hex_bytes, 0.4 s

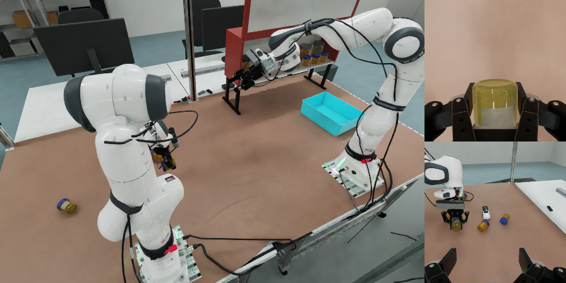R 99 572 1013, -86 47 -20, -22 0 98, 88. L -198 859 740, 31 95 2, 31 -8 -95, 53. Camera 950, 0 69 73, 100 -1 0

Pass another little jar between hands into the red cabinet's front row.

80080080080080080000EA9672B766721A06196DDC
